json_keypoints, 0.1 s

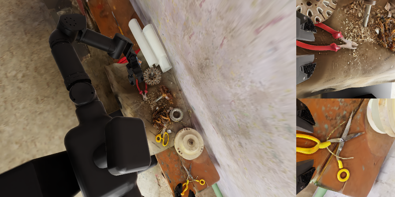R 227 -426 24, 49 26 -83, 53 -85 5, 55. L 232 344 75, -8 -45 -89, -100 1 9, 28. Camera 164 18 1130, 8 17 -98, 90 -43 0
{"right": {"points": [168.1, -456.9, 123.9, 207.3, -394.1, 22.2, 246.7, -457.7, 25.8]}, "left": {"points": [241.9, 398.1, 181.7, 208.2, 344.4, 77.1, 256.0, 343.9, 72.9]}}

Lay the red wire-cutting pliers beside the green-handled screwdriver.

{"right": {"points": [168.0, -441.8, 160.5, 206.8, -379.1, 58.4, 245.9, -444.5, 61.6]}, "left": {"points": [238.7, 384.1, 144.7, 203.8, 330.4, 40.3, 252.0, 329.6, 35.8]}}
